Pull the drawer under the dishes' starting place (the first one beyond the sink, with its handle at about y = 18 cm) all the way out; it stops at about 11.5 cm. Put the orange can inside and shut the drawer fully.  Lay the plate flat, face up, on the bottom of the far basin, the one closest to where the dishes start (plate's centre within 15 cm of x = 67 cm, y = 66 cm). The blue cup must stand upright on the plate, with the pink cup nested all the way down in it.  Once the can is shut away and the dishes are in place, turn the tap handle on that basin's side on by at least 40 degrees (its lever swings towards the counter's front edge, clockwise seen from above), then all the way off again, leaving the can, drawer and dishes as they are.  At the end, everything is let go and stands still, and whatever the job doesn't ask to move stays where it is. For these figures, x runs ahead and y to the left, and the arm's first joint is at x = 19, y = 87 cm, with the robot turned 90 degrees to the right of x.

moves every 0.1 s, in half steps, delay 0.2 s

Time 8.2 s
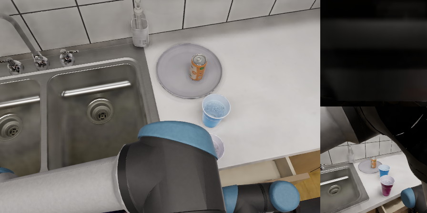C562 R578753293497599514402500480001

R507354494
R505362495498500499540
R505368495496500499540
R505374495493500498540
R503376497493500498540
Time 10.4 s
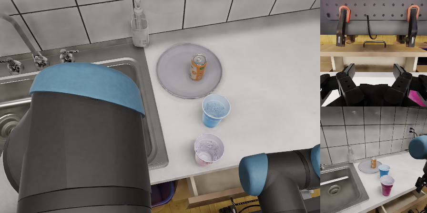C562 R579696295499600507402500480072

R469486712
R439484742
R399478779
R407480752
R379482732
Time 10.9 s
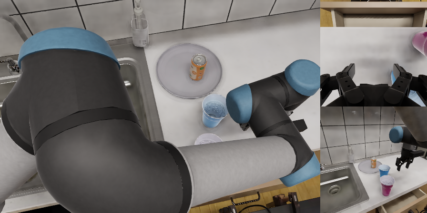C562 R572690346499600507402501480072

R361482720
R375486694
R391494641
R424500585
R436500574
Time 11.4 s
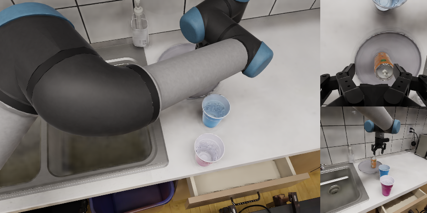C562 R546684397499600507402501480072

R480508517
R496510501
R498512500
R498510500
R498510500
R498508500
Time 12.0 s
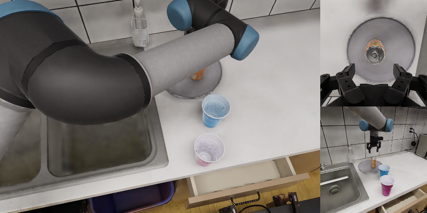C562 R537682407499600507402501480072

R498506500
hold
hold
hold
R502540500
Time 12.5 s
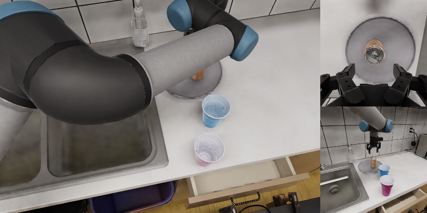C562 R537684407499600506402500480072

R500614494
R500644490
R499598488
R502532493
R503502495
R503500497
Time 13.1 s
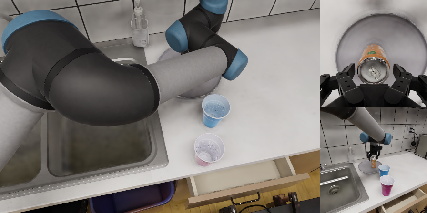C562 R536703406499600507402500480072

R503500495
R503500495
hold
hold
hold
hold
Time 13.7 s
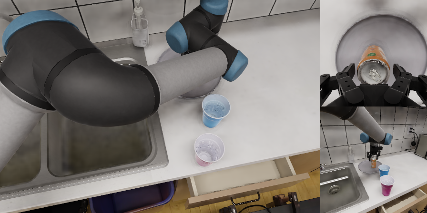C562 R537703406499600506402500480072

hold
R500498502500500500460
R500498502500500500460
R500498502500500500460
R500500500500500500460
R498500500500500500460
R498500500500500500460
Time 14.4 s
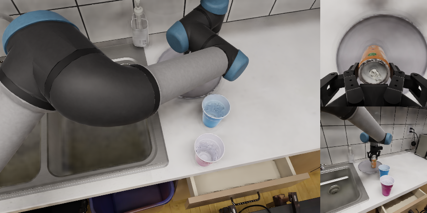C562 R537703406499600506402500480055

R500500500500500500460
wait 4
R503460489
R509422477
R517396454
R527400442
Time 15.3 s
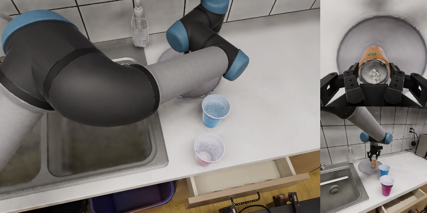C562 R537700405499600506402500480055

R530404431
R532404430
R530404429
R530404431
R520436456
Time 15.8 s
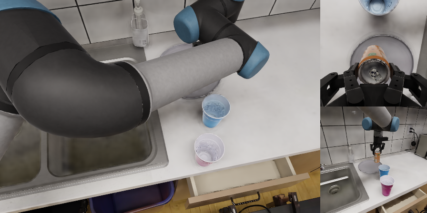C562 R543679391499600506402500480055

R510468481
R502494500
R500496500
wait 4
R523498469
R575500386
R630502278
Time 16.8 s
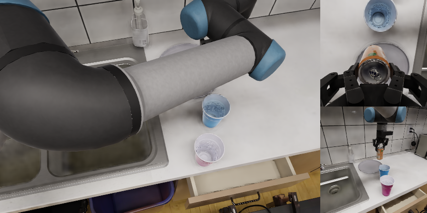C562 R546669384499600506402500480055

R601502318
R600502281
R587504254
R575502279
R545502318
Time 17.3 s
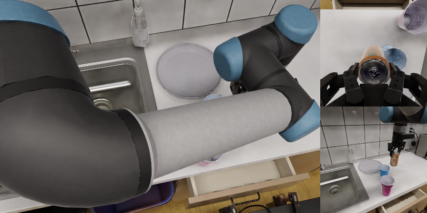C562 R567669344499600506402500480055

R524502381
R518502399
R504500474
hold
hold
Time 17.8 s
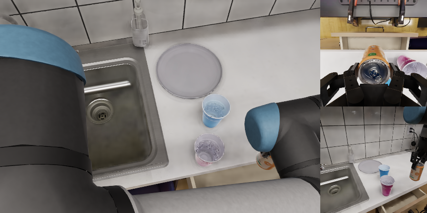C562 R576670309499600507402500480055

hold
R507534502
R522618505
R533728506
R522814505
R504726501
R483724496
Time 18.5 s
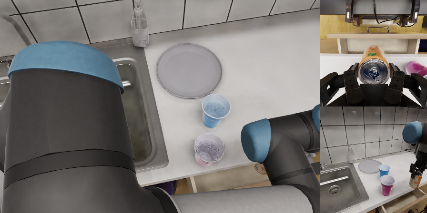C562 R580694310500600507402501480055

R469708493
R463716493
R474606494
R487534497
R494510500
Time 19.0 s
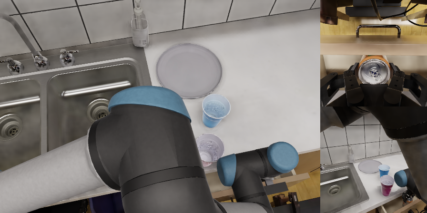C562 R577741309500600507402501480054

R496508499
R496508499
R496508499
R496506499
R498504499
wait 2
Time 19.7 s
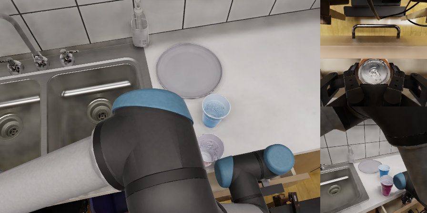C562 R576743309499600507402500480055

hold
R500504500
R500504500
R500506500
hold
R502504500
R502504501
R502504501
hold
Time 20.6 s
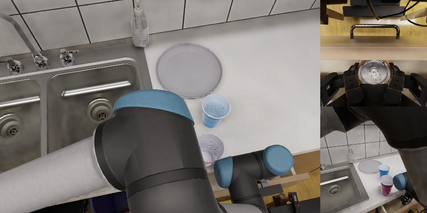C562 R576745309498600506402500480055

R502502501
R502504501
R502506500
R500500500
hold
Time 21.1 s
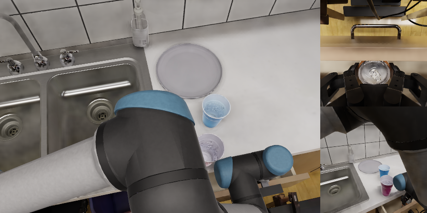C562 R576745309499600507402500480055

hold
hold
R500500500500500500518
R500500500500500500518
R500500500500500500518
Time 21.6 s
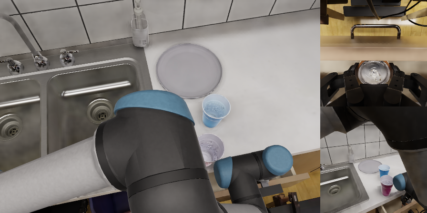C562 R576745309499600507402500480055

R500500500500500500514
hold
hold
hold
R500488500
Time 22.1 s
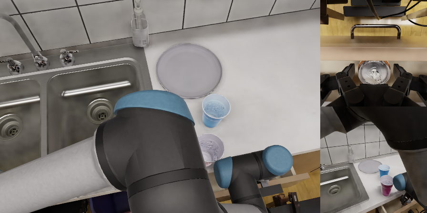C562 R576745309499600507402500480072

R500478500
R500432500
R500392500
R502408500
R502456500
R502494500
R500496500
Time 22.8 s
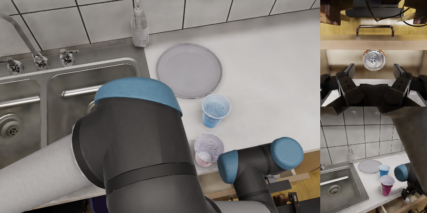C562 R576731309499600507402500480072

R500496500
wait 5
R503498489500500500460
R504496476502500500460
R506496467502500501460
R506496467502500501460
R508496467502500501460
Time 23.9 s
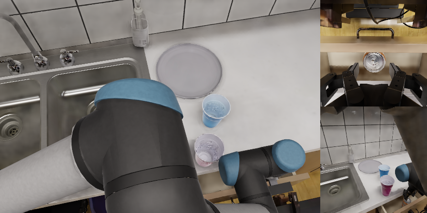C562 R576730307499600507402500480051

R508496475502500500468
R508496475502500500481
R508498475502500500495
R508498467
R509500469
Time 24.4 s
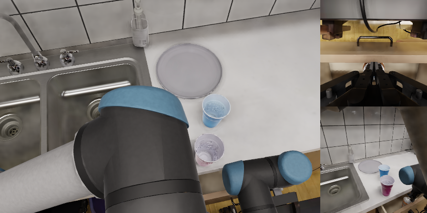C562 R577729301498600508402500480001

R507508471
R508516475
R506522476
R502530485
R500536492
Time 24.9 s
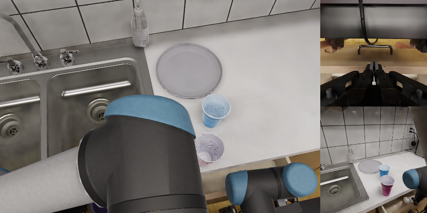C562 R579730294498600509402500480001

R500542498
R500534500
R499522504
R498512509
R497512513
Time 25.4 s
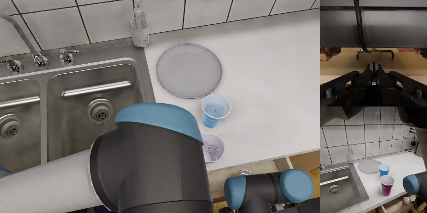C562 R579736293498600509402500480001

R496514516502500501499
R493520522504500501499
R493524529507500502499
R492528533509500502499
R492528535509500502499
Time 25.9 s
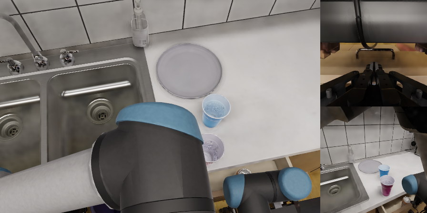C562 R579738295498599510402500480001

R490528535509500502499
R490526535509500502499
R490526533509500502499
R491524529507500502499
R489526530509500502499
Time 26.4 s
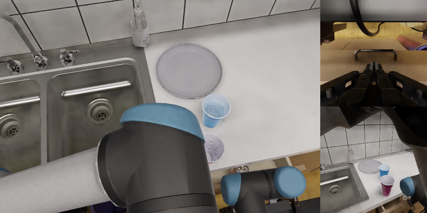C562 R578742302497599516402501480001

R485526531509500504499
R481528532511498503499
R479528530511498503499
R479528530513498503499
R475526531516500504499
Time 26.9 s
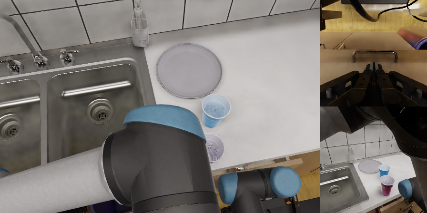C562 R576745307496597523402501480001

R472526530518500506499
R470524528520500505499
R471524526520500505499
R474522521516500504499
R477520522518500506499
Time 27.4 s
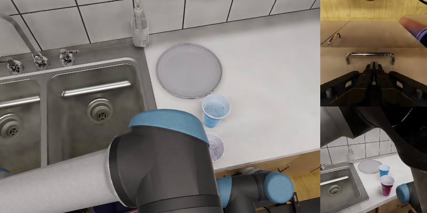C562 R572748313494594535402501480001

R475516525522500507499
R477514522522500507499
R482514517516500504499
R487514514511500503499
R490512511507500502499
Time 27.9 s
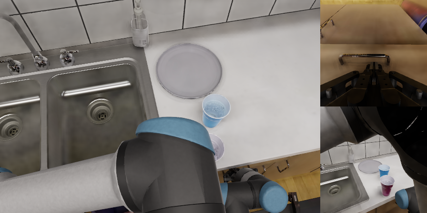C562 R568750318491587548402501480001

R492510508
R493510504502500501499
R493510506
R493510506
R495510503
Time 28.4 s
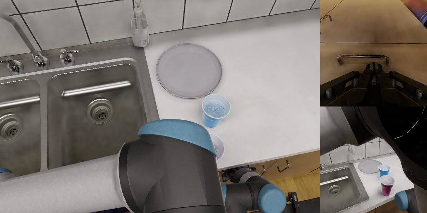C562 R567750320490585552402501480001

R495510503
R495508503
R495506503
R499502502
R501478487
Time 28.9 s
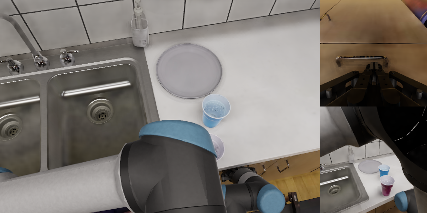C562 R567751320490585552402501480001

R505452470
R526424456487500499499
R546414453476500496499
R560398450463500493518
R561388446458500490518
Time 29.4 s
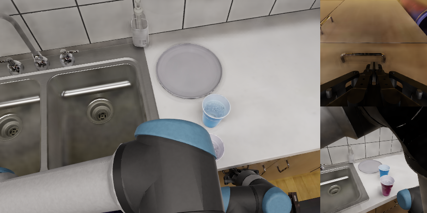C562 R568743315490587549402500480001

R545374448456500488518
R529370451456500488507
R509382485473506499500
R502400516487512507500
R495418545498520515500
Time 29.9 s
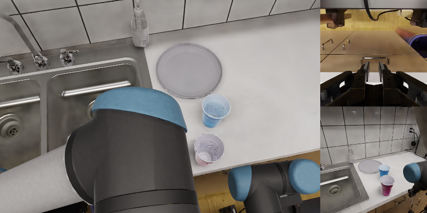C562 R577720305495598520402499480019

R492420551498522515500
R493422555496524517500
R494422557498524517500
R499446537499516511500
R500470516500508502500
